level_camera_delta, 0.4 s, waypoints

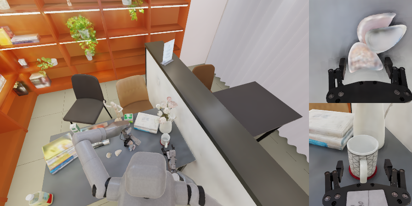R 144 1053 439, -10 16 98, 99 -1 11, 69. L -204 1161 523, 0 100 0, -48 0 -88, 66. Camera 1176, 2 75 66, 100 -3 0

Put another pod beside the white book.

R500500500500500500501 L500500500500501500449
